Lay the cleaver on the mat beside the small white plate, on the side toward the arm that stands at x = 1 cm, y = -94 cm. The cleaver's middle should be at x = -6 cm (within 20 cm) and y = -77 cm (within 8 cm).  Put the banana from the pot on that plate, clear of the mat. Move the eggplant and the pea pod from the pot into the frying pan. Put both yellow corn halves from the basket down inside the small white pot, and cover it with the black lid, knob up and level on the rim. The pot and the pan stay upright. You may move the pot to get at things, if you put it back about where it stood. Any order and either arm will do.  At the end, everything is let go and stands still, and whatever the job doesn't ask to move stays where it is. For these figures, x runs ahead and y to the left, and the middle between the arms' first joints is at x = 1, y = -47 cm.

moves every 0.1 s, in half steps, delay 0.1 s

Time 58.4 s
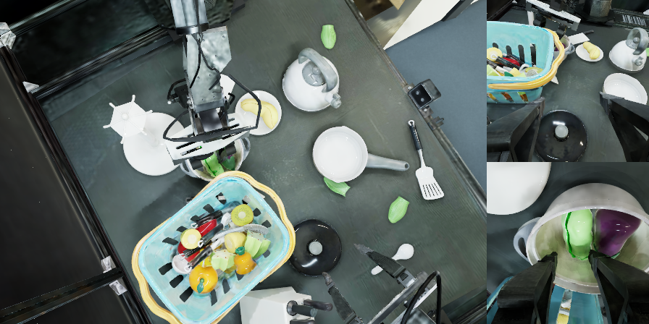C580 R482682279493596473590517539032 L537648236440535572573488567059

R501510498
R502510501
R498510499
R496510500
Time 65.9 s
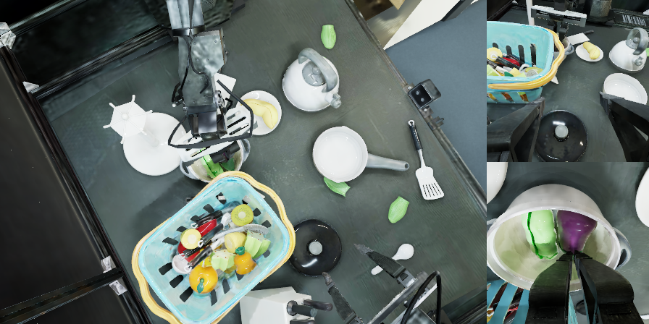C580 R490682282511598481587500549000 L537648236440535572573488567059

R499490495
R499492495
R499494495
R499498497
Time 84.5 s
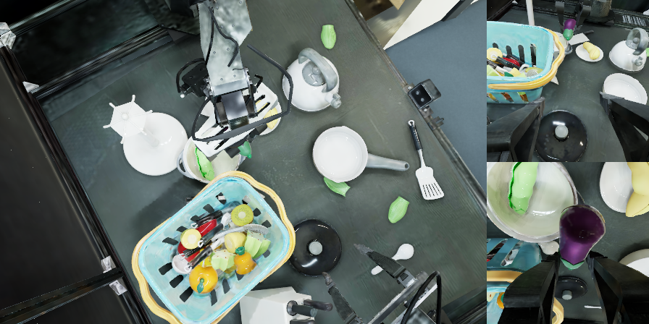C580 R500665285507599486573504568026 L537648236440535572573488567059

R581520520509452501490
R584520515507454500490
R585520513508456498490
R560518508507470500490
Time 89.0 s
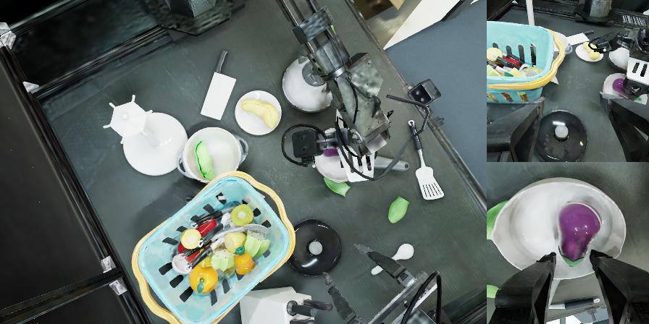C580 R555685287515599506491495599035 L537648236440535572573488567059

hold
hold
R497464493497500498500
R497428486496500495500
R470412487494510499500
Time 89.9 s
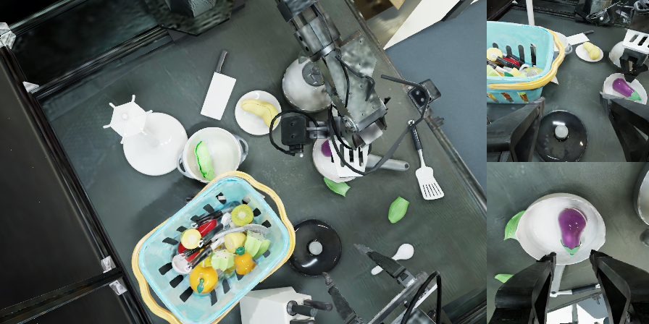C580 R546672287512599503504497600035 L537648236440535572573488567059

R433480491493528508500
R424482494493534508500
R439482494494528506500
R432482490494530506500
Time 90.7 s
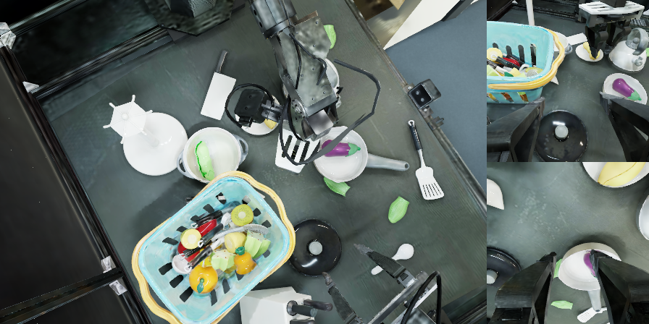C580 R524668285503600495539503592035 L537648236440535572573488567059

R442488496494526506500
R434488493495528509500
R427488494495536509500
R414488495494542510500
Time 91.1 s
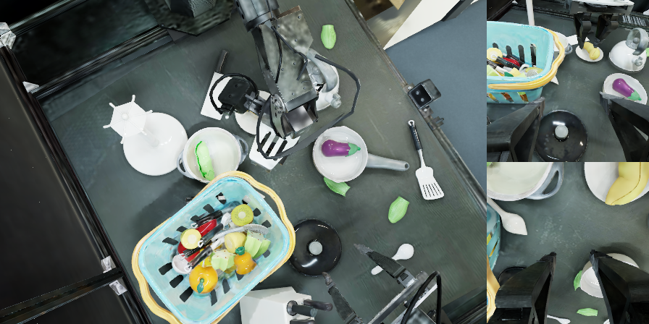C580 R515667285499600492553507585035 L537648236440535572573488567059

R406490493494544510500
R407492496494544510500
R407490496494544510500
R411494496494542510500
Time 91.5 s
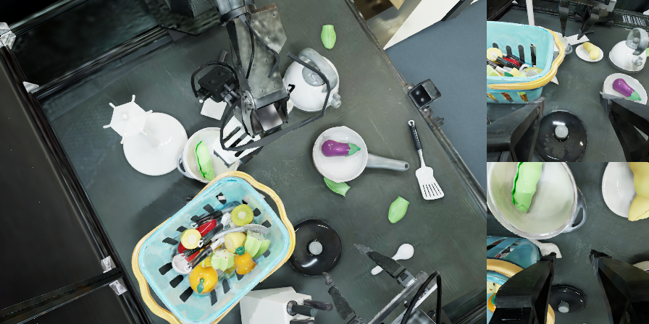C580 R500666284490599490575514565035 L537648236440535572573488567059

R422500498497536510500
R440502499498528508500
R453510500499520506500
R462516501499516506500
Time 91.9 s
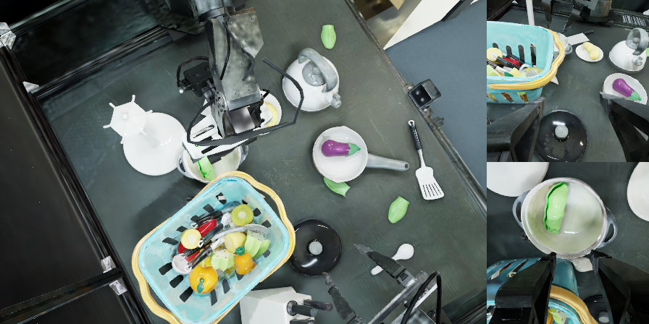C580 R488666283484598490586519548035 L537648236440535572573488567059

R467522501501514505500
R476520502502510504500
R480522502503506502500
R485524502
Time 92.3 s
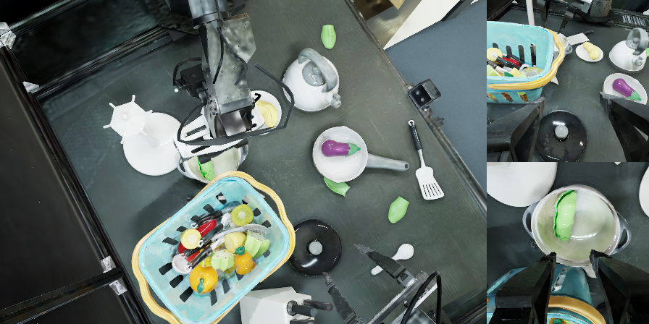C580 R484668283482598491588520542035 L537648236440535572573488567059

R486526501
R487524502
R485524502
R486522503
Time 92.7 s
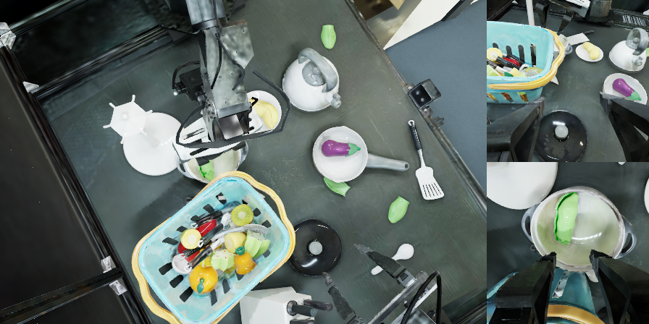C580 R484670282482598491588520542035 L537648236440535572573488567059

R486516503
R489512503
R492510502
R491510504
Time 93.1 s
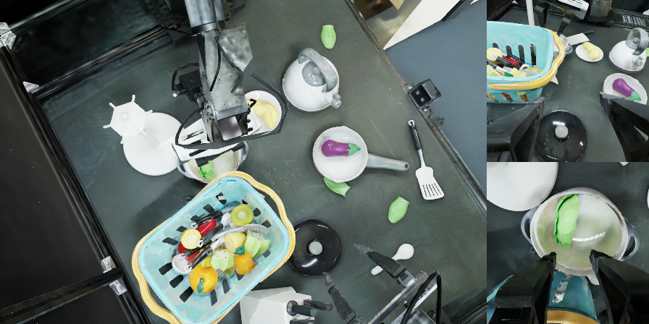C580 R483672282482598491588520542035 L537648236440535572573488567059

R491508504
R492506502
R495504501
hold
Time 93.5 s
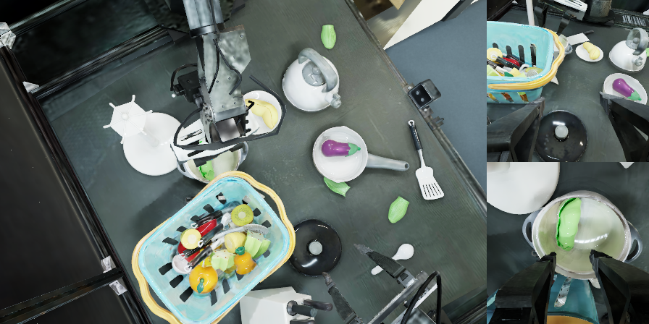C580 R482672282481598492589521542035 L537648236440535572573488567059

hold
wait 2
R498504499499500502506
R494510499499500502506
R491512499
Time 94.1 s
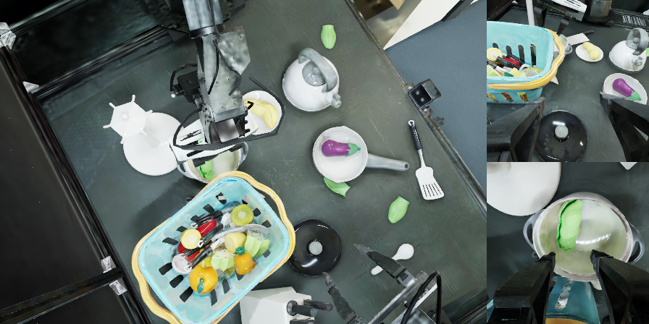C580 R482673282481598492589521541038 L537648236440535572573488567059

R491514499499500502500
R491512499
R494512499
R492512498
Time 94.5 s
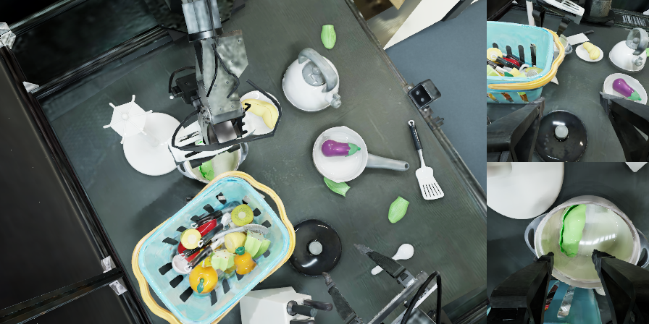C580 R480675282480598492588522541040 L537648236440535572573488567059

R492514498
R491516499
R491514499
R494514499
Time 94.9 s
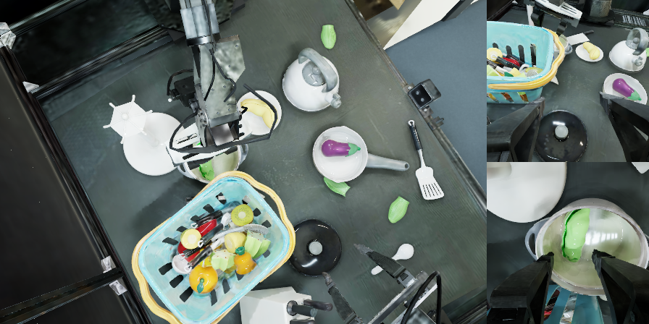C580 R479678282480598491589522541040 L537648236440535572573488567059

R497516498
R496518500
R497518501
R496512500
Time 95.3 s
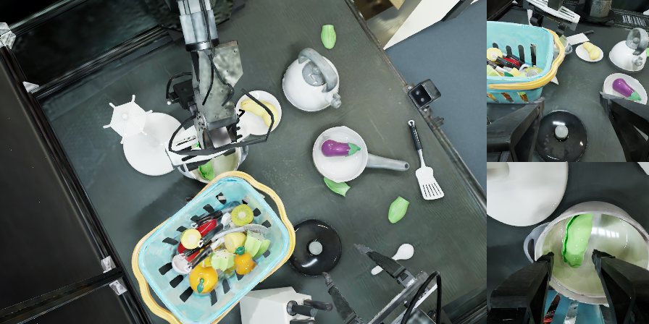C580 R478681282480598491589522541040 L537648236440535572573488567059

R498512499
R498514499
R500518500
R500516500
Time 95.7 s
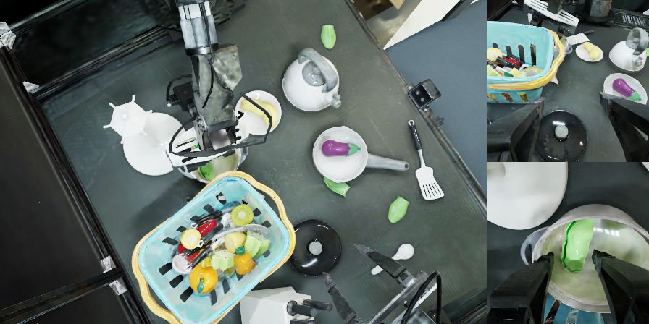C580 R478683282480598491588522541040 L537648236440535572573488567059

R499516502
R501516503
R501516503
R502516501
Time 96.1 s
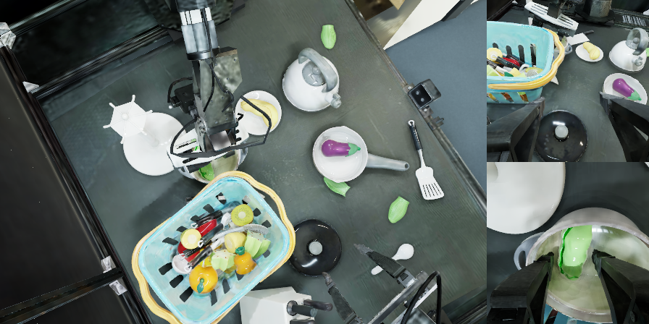C580 R478686282480598491589522541040 L537648236440535572573488567059

R502510501
R502504501
hold
hold
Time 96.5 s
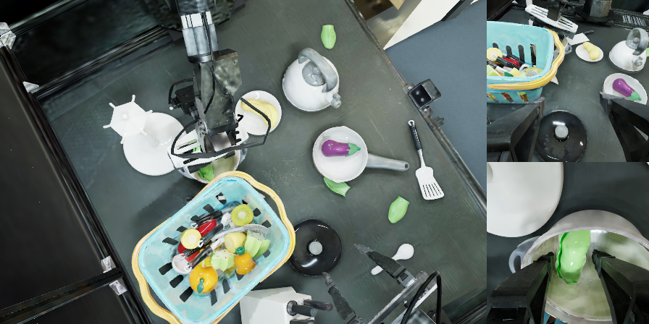C580 R478687282480598491589522541040 L537648236440535572573488567059

R502500501499498502460
R500500500499498502460
R502500501500498500469
R503500499500500500469
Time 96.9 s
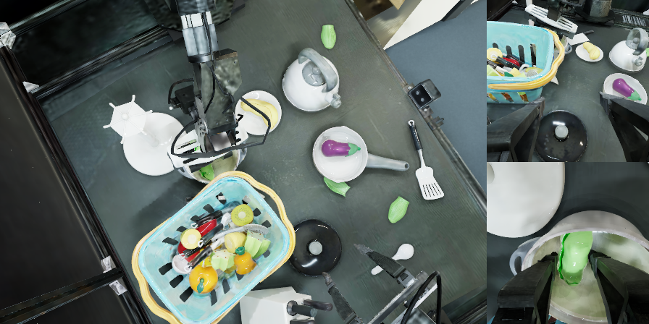C580 R477688282479597491588523541032 L537648236440535572573488567059

R502500501500500500469
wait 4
R508476495498500499490
R511454490494500499490
R515434490493498496490
R515424490493496496490
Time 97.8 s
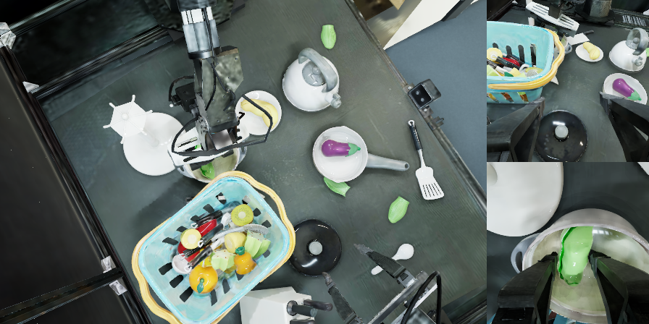C580 R478685283479597492588523541032 L537648236440535572573488567059

R525402497495492492490
R536382503497488489490
R555400502500476488490
R565430504502466489490
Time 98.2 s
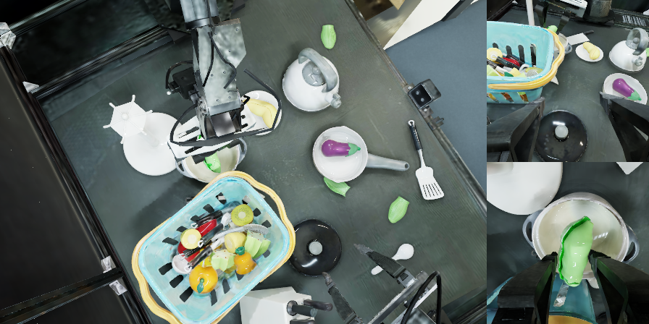C580 R482670284484598491587519546032 L537648236440535572573488567059

R576468506506460490490
R579488505510460492490
R580496503510458492490
R578498502510458492490
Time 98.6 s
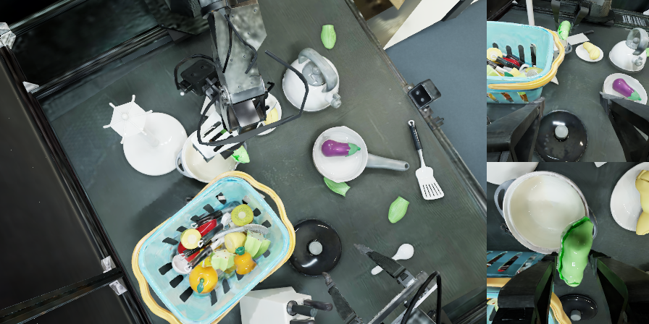C580 R495665286491599493573512567032 L537648236440535572573488567059

R578498498508460491490
R580498494508460491490
R582500491507458492490
R586502488508458491490
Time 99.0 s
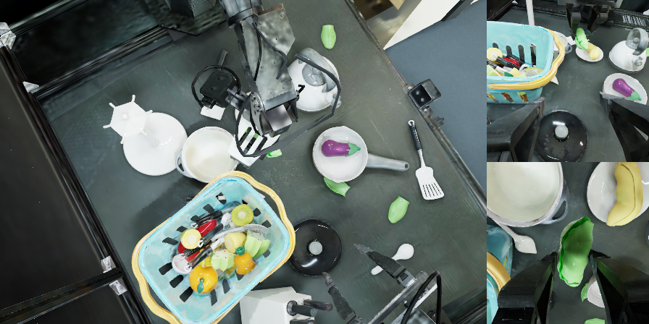C580 R508666287496600498554504584032 L537648236440535572573488567059

R589502483508460491490
R587502480508462491490
R561498483504474493490
R562498481504474493490
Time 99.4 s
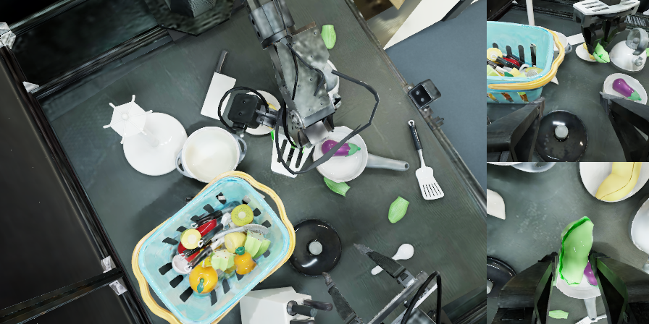C580 R523668286500600504531496595032 L537648236440535572573488567059

R569500474505472491490
R563500477504474493490
R568500475505474491490
R575500472506470490490
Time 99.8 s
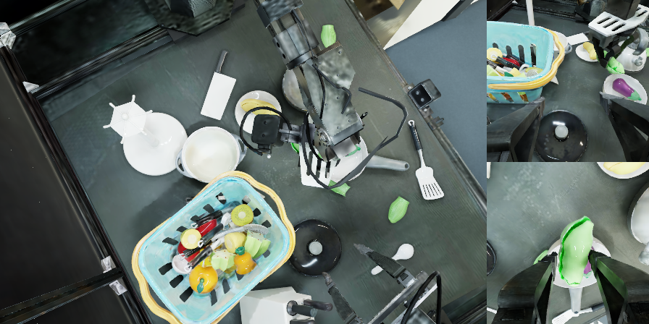C580 R533670283502600509515491598032 L537648236440535572573488567059

R565498476503474490490
R560506478503476490490
R557516478505476491490
R541508482502484492490
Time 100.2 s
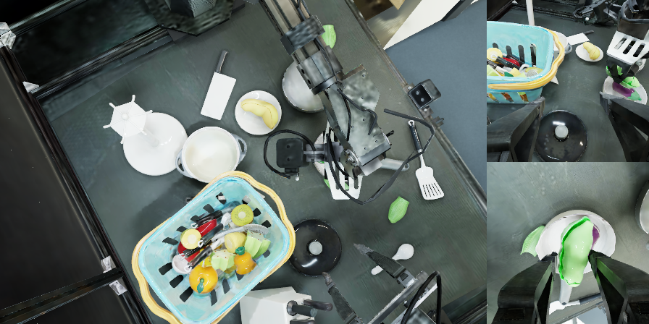C580 R544673280504599514498486599032 L537648236440535572573488567059

R524514491500494496490
R514520492
R511524493
R510516492497498498490
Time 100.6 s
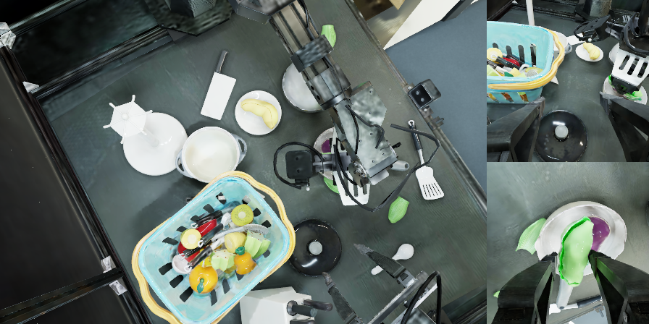C580 R548678279505599517493484598032 L537648236440535572573488567059

R507514497
R504512498
R503512495
R504512498
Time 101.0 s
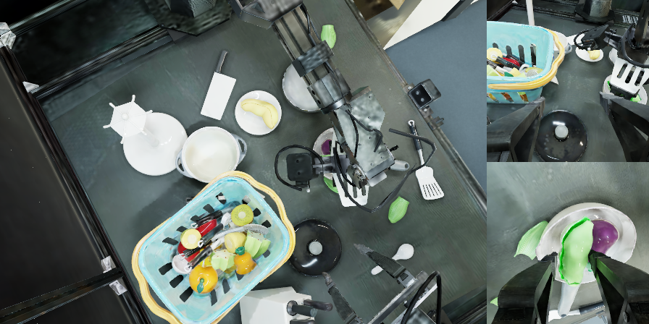C580 R548682279505599516493484598032 L537648236440535572573488567059

R502510497
R502508497
R503506495
R503500495
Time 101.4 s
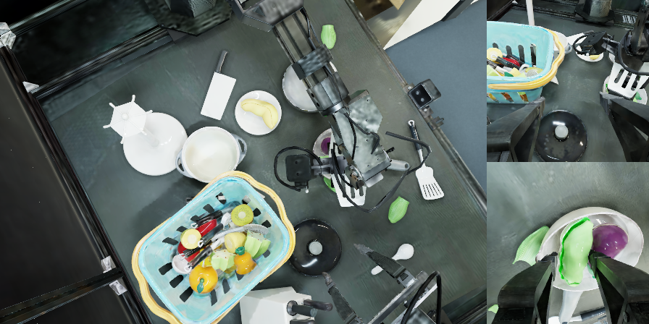C580 R548685279505599516493484598032 L537648236440535572573488567059

R503496495
R503492495
R502494497
R502494497
R500494496
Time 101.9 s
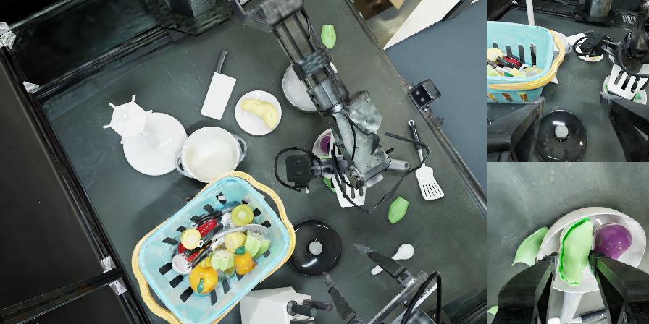C580 R549685279505599516492484598032 L537648236440535572573488567059

R501494498
R499494497
R499494497
R499494497
R501494498
R501494498
R501494498
R501494498
R501494498
R501494498
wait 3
R501500498500500500514
R501500498500500500508
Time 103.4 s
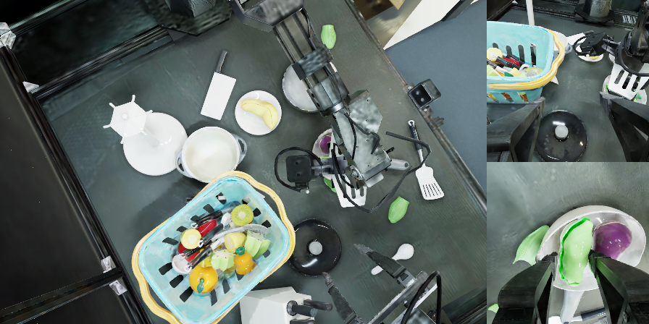C580 R549685279505599516492485599032 L537648236440535572573488567059

R500500500500500500505
hold
hold
hold
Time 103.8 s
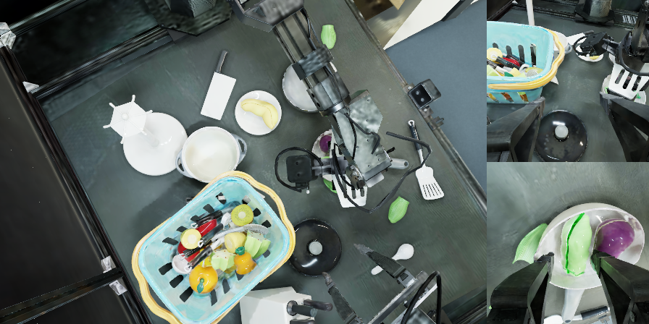C580 R549685279506599516492485599039 L537648236440535572573488567059

R501464491498500499500
R500426484495500497500
R492416479492492493500
R480426479492482493500
R471454485494472494500
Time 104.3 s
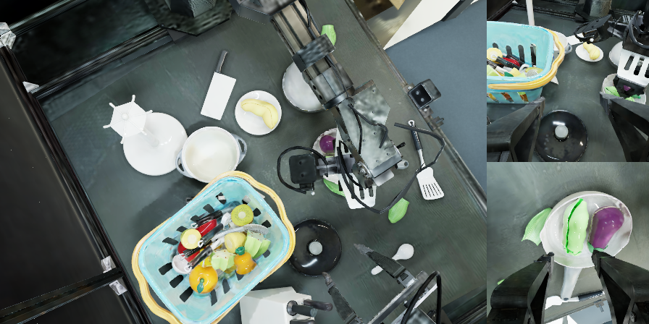C580 R549674277507599513488488598039 L537648236440535572573488567059

R471474490492464493500
R475480492491460492500
R475486492491460492500
R473486491490460494500
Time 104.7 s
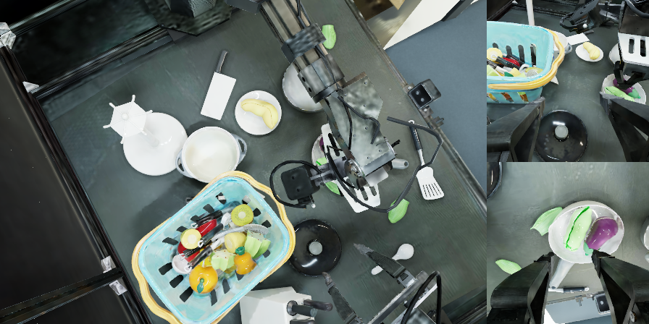C580 R545668275510599509464495593039 L537648236440535572573488567059

R468488490490460494500
R468486490490460494500
R469488489489460496500
R471488490489460496500
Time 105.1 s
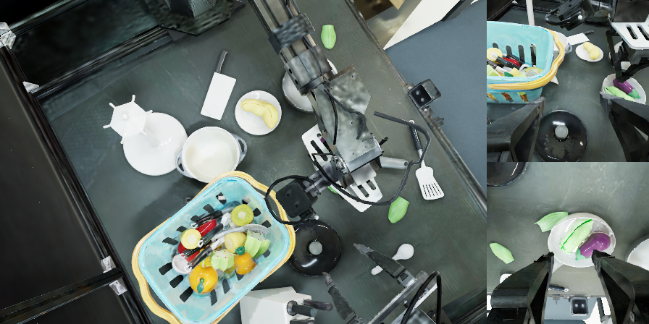C580 R541664273512599505440503580039 L537648236440535572573488567059

R471488490489460496500
R468488490488460497500
R469488489488460497500
R469488489487460499500
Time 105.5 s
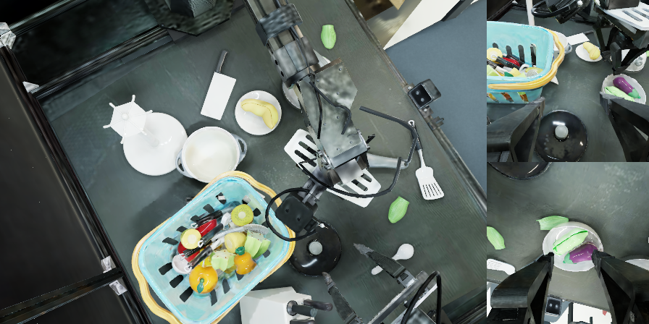C580 R537661271514599500421511561039 L537648236440535572573488567059

R471488490487460499500
R472488488487458499500
R472488488487460499500
R470488487486460501500
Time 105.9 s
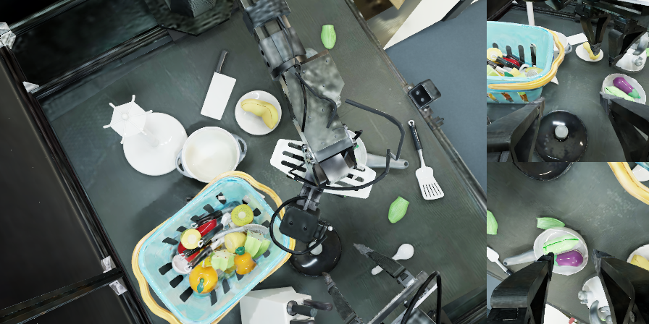C580 R532658269516599495408516536039 L537648236440535572573488567059

R469488489486460501500
R472488488486460501500
R471490490486460503500
R472490488486460503500
